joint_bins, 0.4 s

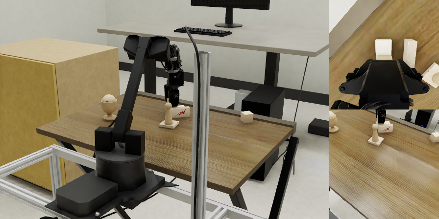R joints 19 47 -39 -4 79 64, 443 151 40, 1 -1 -100, -69 -72 0, 41. Camera -605 -507 449, 79 52 -33, 55 -84 0

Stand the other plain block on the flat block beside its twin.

125 122 122 129 140 125 203
